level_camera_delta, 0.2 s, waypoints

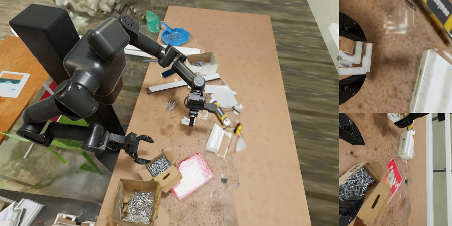R -89 985 355, 83 55 -6, -9 3 -100, 105. L 152 1046 600, 1 100 1, -21 1 -98, 74. Camera 1126, 0 85 53, 100 0 0

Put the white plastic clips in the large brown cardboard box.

L479505469499489500458
